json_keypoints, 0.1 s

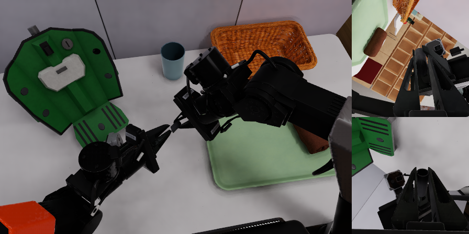R 298 5 161, 16 52 -84, -72 -51 -46, 12. L 284 31 160, 58 -79 -22, 53 16 83, 14. Camera 69 47 674, 43 -7 -90, -16 -99 0
{"right": {"points": [278.8, -58.4, 261.4, 309.6, 12.8, 168.4, 286.1, -3.8, 153.5]}, "left": {"points": [214.9, 125.8, 186.2, 293.1, 34.0, 174.3, 275.1, 28.7, 145.9]}}

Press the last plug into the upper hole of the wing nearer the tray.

{"right": {"points": [278.5, -58.8, 260.7, 304.9, 9.1, 164.8, 290.4, -1.2, 155.6]}, "left": {"points": [210.6, 129.1, 188.3, 294.0, 39.5, 183.4, 267.0, 29.9, 143.8]}}
